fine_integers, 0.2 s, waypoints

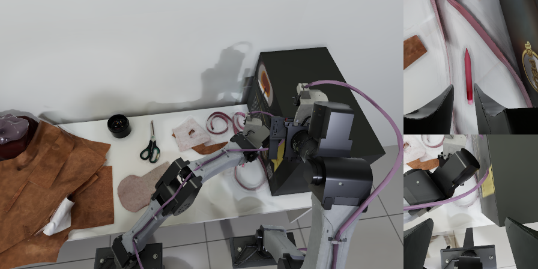R 198 -251 395, 75 -6 -66, -8 -100 0, 87. L 349 -209 58, 61 -14 -78, -25 -97 -2, 24. Camera -90 -13 948, 51 -3 -86, -7 -100 -1
19804,-25083,39481,28294,-1082,12873,8656,34933,-20888,5824,28821,-3732,10099,2405

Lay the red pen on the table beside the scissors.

19798,-25080,39478,28290,-1086,12875,8700,34857,-21133,5721,28844,-3705,10147,2342
